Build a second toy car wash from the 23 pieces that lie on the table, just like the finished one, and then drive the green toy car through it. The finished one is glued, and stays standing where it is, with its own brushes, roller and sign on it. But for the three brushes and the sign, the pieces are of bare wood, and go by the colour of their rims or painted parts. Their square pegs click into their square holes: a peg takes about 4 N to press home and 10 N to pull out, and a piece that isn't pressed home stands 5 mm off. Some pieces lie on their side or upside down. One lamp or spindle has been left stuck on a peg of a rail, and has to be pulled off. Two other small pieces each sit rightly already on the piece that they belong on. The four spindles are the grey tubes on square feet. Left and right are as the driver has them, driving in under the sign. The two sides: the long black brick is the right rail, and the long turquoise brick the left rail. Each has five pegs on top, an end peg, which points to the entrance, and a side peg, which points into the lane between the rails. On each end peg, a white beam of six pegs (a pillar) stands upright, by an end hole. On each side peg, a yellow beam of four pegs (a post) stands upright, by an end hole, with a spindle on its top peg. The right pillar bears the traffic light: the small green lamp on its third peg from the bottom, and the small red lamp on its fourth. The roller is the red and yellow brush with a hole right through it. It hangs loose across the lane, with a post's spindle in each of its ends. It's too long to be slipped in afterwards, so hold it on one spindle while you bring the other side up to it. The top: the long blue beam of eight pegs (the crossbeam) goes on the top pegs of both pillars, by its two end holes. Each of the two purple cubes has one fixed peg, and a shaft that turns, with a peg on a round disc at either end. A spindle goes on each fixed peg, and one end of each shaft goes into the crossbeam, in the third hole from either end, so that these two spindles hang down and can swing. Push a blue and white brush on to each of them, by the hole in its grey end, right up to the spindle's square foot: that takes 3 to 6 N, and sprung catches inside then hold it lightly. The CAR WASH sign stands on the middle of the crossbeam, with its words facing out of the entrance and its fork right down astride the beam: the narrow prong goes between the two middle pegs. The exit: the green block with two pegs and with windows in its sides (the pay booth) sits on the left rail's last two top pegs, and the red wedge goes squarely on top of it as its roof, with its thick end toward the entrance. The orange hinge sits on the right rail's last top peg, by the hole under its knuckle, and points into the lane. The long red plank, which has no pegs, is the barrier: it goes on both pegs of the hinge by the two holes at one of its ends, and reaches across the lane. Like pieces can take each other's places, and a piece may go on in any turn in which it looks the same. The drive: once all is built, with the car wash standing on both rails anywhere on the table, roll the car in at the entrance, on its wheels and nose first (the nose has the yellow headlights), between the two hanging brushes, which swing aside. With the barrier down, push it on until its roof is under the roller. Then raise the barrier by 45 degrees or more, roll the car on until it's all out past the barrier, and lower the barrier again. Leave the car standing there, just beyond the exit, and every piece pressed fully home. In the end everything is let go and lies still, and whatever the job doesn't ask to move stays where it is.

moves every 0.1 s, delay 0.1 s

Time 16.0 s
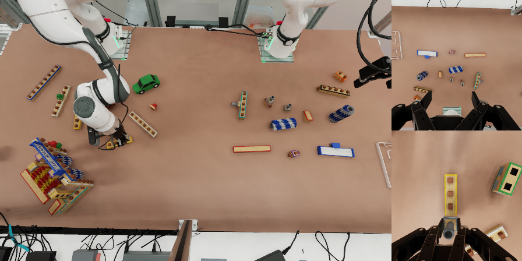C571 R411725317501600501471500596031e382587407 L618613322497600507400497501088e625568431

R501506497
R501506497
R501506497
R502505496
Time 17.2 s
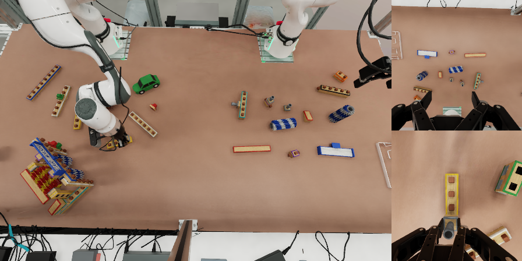C571 R411727316501600500471500596031e383589406 L618613322497600507400497501088e625568431

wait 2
R502501501
hold
R502501501
R501502501
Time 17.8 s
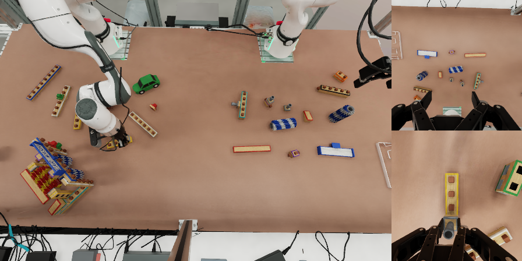C571 R411728316501600500471500596031e383589406 L618613322497600507400497501088e625568431

hold
R500501500
R500501500
hold
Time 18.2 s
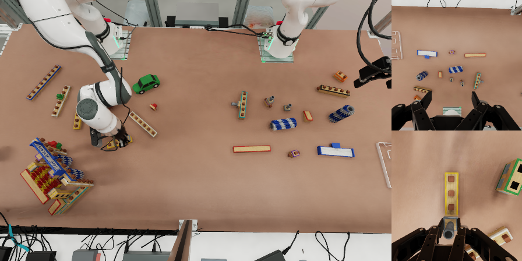C571 R412729317501600500471500596031e383589406 L618613322497600507400497501088e625568431

R500501500
hold
R500501500
R500502500
R500502499
R499503499
R499504499
R499504499
R499503499
R499503499
R499503499
R499503499
R499503499
R499503499
R499503499
R499502500
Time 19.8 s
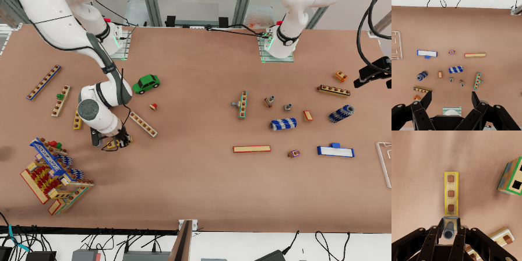C571 R412729317501600500471500596031e383590405 L618613322497600507400497501088e625568431

hold
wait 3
R499504502
R499508503501500501490
R498512504
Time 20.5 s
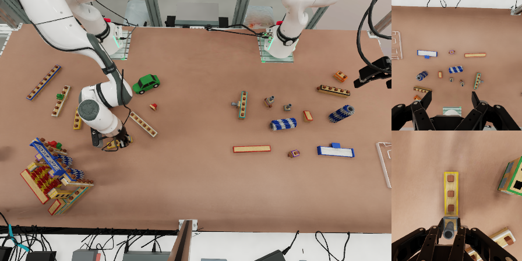C571 R412730317501600500471500596032e384590405 L618613322497600507400497501088e625568431

R499514505502500501490
R498518506
R498522507
R498522507
R498522507
R498522507
R498522507
R498522507
R498522507
R498522507
R498522507
R499517505
R499512504
R500507502501500500490
R501502500
hold
R501502500
R501502500500500500526
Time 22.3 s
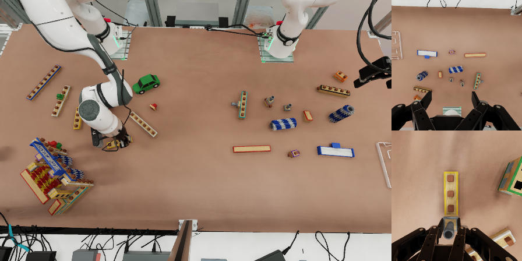C571 R412730316500600500471500596032e384590405 L618613322497600507400497501088e625568431

R501502500500500500526
R501502500500500500526
R501501500500500500520
R502498499500500500506
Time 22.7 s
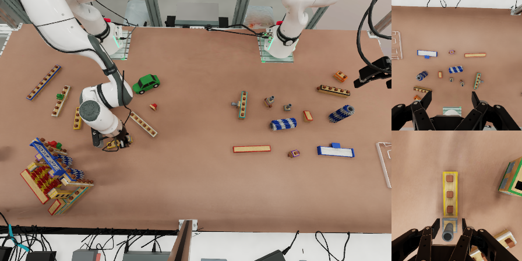C571 R411732317500600500471500596058e384591404 L618613322497600507400497501088e625568431

R502495499
R502494499
R500495501
R499496502
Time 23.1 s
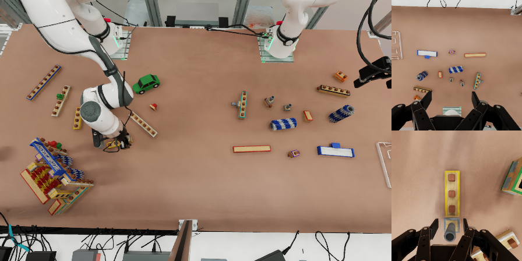C571 R412732316500600500471500596058e384591404 L618613322497600507400497501088e625568431

R499497503
R499497504
R499497504
R499497504
R499497503
R499497503
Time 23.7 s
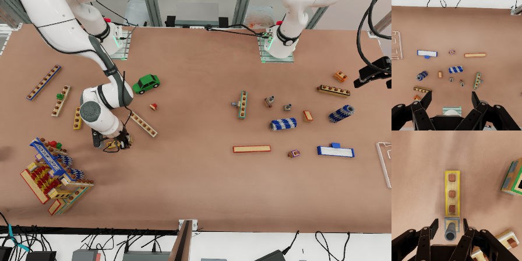C571 R412731316500600500471500596058e384591404 L618613322497600507400497501088e625568431

R499498503
R499499502
R499500502
R499501502
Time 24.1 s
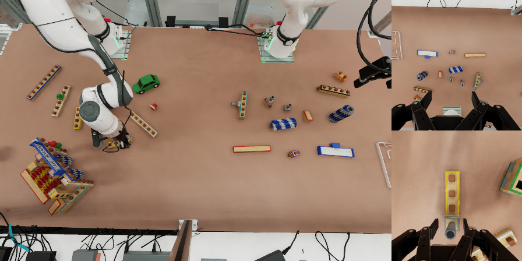C571 R412731316500600500471500596058e384591405 L618613322497600507400497501088e625568431

R499501502
hold
hold
hold
hold
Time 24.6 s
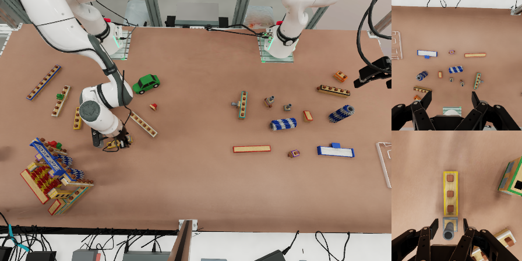C571 R412731317500600501471499596058e384590405 L618613322497600507400497501088e625568431

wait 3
R501484499
R501466499
R501461501499492501500
R500461504498485502500
R501470509498477504500
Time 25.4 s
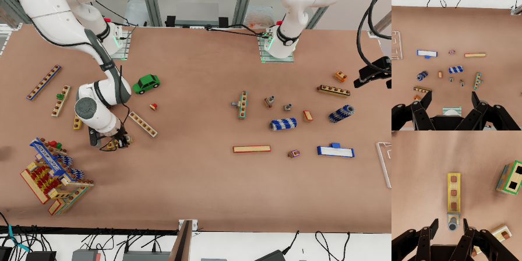C571 R413722315501600499468502595058e383587408 L618613322497600507400497501088e625568431

R500480512497473505500
R502488515497471507500
R504492515497470507500
R506494514496470507500
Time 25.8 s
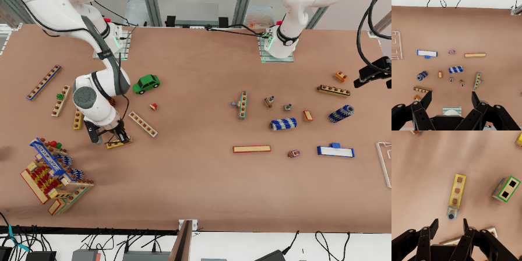C571 R414716319497600496445502584058e382582413 L618613322497600507400497501088e625568431

R508494514496470506500
R508494514496470506500
R507493514497470507500
R507493513497470507500
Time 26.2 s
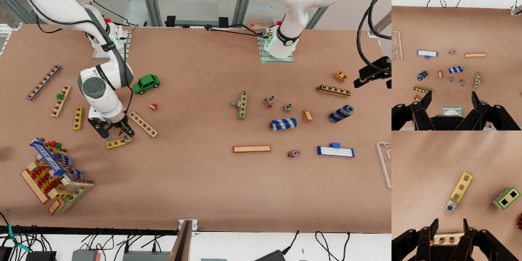C571 R417715324493599492424501565058e383579417 L618613322497600507400497501088e625568431

R507493513497470508500
R508494512497469508500
R509495513497469508500
R509495513498470508500
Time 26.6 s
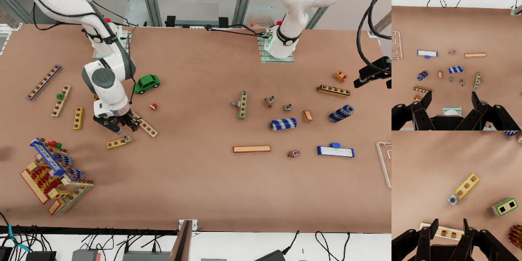C571 R419714328489599487409496542058e383577420 L618613322497600507400497501088e625568431

R509495513498470508500
R509495512498470509500
R509495512498470509500
R509496512499470509500
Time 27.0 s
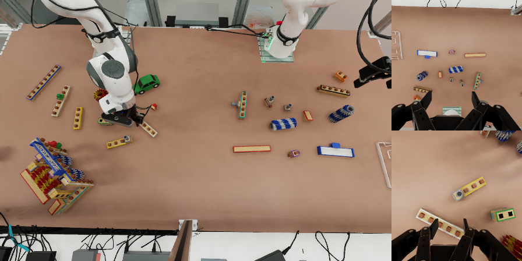C571 R422713333485597483402488516058e384576423 L618613322497600507400497501088e625568431

R509497512499470509500
R509497512499470510500
R509497512499471510500
R509496511499472510500
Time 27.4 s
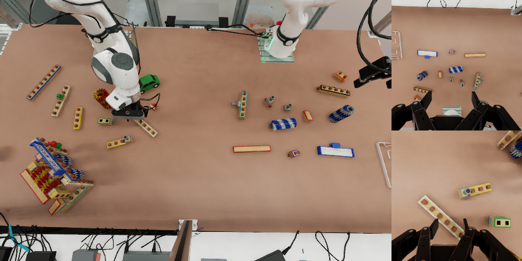C571 R424713337482596478403480490058e384574425 L618613322497600507400497501088e625568431

R509496509499475509500
R507496507500478508500
R504496503500484506500
R503496502500486506500
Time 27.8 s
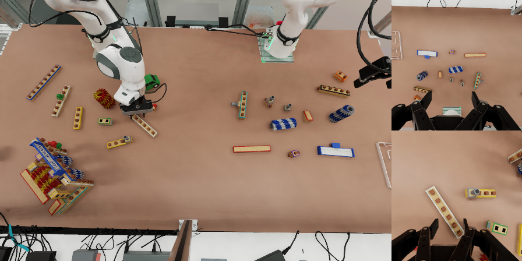C571 R427713341481595475408474471058e385574427 L618613322497600507400497501088e625568431

R502496502499485507500
R503496503499484508500
R503495504500484508500
R502495502500488506500
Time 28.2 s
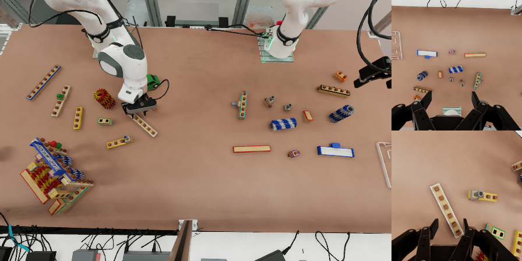C571 R428714343479594473413470460058e385574428 L618613322497600507400497501088e625568431

R500494499500492504500
R498494497499494504500
R498495496499495503500
R498495496499496503500
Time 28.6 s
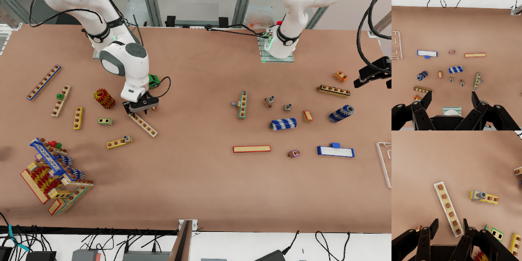C571 R429713343479594473415469457058e386573428 L618613322497600507400497501088e625568431

R498496496499496503500
R499496497499497502500
R500497497
R500498498
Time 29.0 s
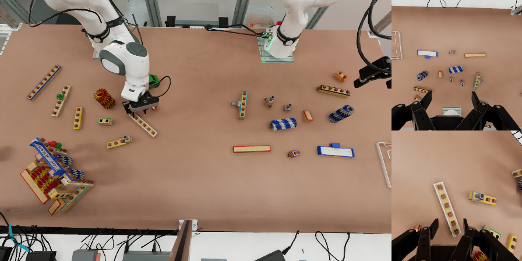C571 R428712343478593471417466455058e385573429 L618613322497600507400497501088e625568431

R499499498
R499500498
R499501498
hold
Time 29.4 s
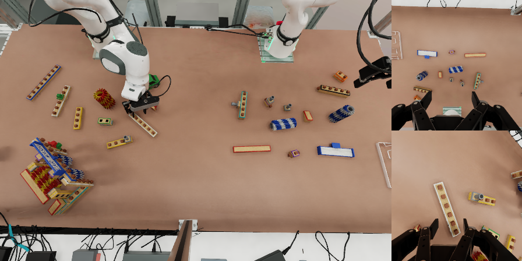C571 R428712343478593471418466454058e385573429 L618613322497600507400497501088e625568431

hold
hold
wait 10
R504501504501493504500
R507501508501485507500
